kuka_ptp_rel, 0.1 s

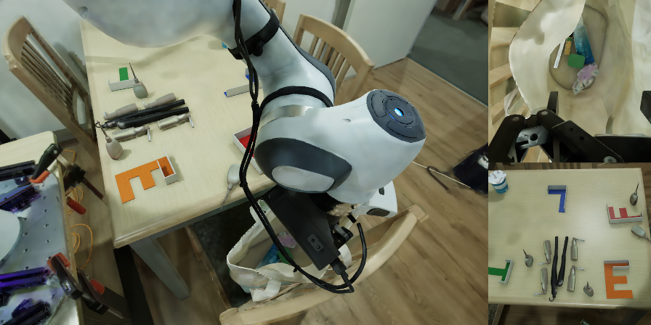R joints -19 44 -9 -97 18 135 -45, 583 -284 72, -2 13 -99, -11 98 14, 82. Camera 353 -426 584, 31 54 -78, 87 -50 0

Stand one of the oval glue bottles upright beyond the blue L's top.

GRIP(82.0)
